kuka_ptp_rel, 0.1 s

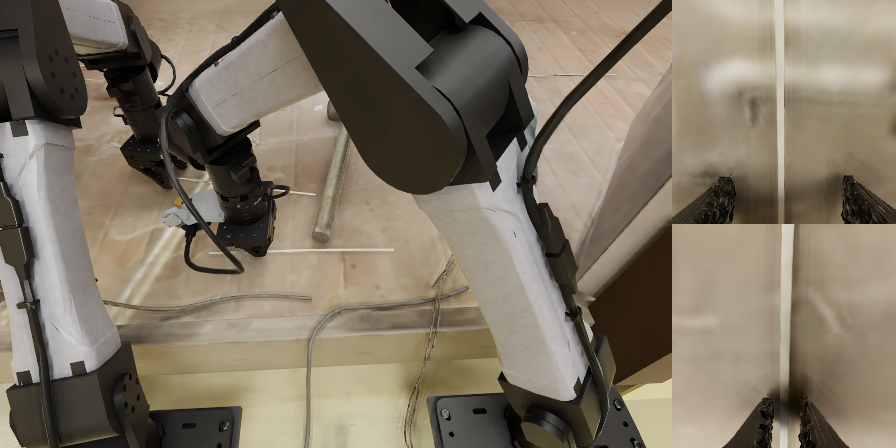R joints 50 126 90 -54 1 -39, 265 105 13, 1 0 -100, 100 -2 1, 15. L joints 8 134 104 -61 0 113, 435 272 14, -3 1 -100, -97 26 3, 51. Camera -78 -10 483, 63 0 -78, -4 -100 -3

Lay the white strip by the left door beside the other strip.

R: PTP_REL {A1 -0.18, A2 -2.67, A3 -1.30, A4 0.05, A5 0.04, A6 0.20}
R: GRIP(16.1)
L: PTP_REL {A1 0.01, A2 0.19, A3 0.10, A4 0.23, A5 0.03, A6 -0.02}
L: GRIP(10.5)
